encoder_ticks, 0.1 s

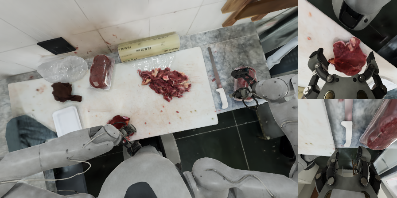R joints -57 26 52 -96 19 -8 76, 264 -577 107, 0 0 -100, 0 -100 0, 54. L joints 141 61 -140 -132 36 -42 -23, 182 79 37, -22 -14 -97, -54 84 0, 121. Camera 311 -92 782, 7 -2 -100, -25 -97 0
1394,2344,2643,952,2267,1956,2911,54,3653,2738,450,544,2459,1574,1790,121

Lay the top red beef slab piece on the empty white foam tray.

1394,2344,2643,952,2267,1956,2911,56,3644,2765,472,545,2464,1600,1810,121
